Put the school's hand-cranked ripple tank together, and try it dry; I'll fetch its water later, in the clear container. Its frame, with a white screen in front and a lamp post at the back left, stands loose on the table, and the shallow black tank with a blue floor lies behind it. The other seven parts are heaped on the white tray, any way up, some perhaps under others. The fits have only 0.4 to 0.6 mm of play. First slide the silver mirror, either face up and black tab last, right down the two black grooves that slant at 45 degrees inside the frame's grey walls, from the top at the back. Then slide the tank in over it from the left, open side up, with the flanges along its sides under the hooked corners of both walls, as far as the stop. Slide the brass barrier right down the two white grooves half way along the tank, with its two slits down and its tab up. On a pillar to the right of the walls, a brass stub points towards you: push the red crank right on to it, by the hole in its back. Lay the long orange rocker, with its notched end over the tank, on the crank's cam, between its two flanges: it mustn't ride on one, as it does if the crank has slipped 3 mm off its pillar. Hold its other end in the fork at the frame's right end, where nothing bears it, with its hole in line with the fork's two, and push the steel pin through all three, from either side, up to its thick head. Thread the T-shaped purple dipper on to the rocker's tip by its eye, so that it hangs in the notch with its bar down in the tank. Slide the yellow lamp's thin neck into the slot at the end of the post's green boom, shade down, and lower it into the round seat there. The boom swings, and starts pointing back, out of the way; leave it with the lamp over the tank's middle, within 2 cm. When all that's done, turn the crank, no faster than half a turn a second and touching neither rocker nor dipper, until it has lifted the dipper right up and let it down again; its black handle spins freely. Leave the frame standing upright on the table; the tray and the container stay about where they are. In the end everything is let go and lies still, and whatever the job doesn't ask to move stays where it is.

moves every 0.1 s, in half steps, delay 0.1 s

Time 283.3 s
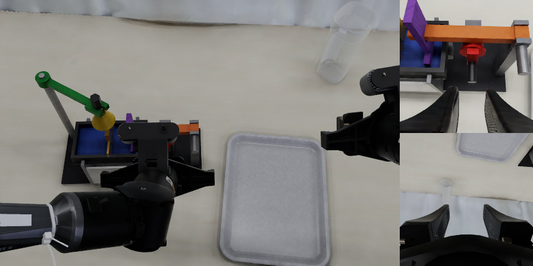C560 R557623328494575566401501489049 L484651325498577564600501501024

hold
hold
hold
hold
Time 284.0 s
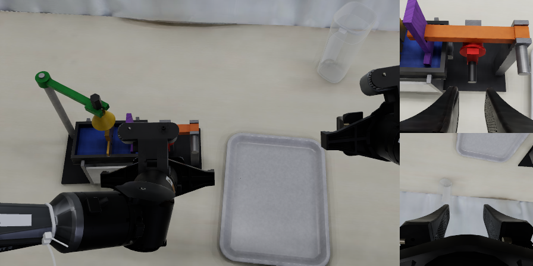C560 R557623328494575566401501489049 L484651325498577564600501501024

done
